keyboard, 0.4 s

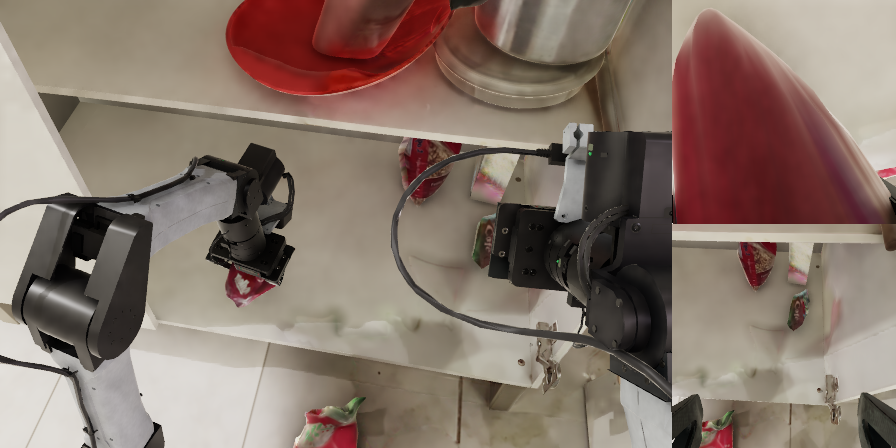R 206 431 301, 8 70 71, 99 0 -12, 81. L -131 766 460, 4 100 7, 93 -2 -37, 77. Camera 1031, 0 81 59, 100 0 0

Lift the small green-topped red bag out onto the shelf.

L> f13 w1 x41
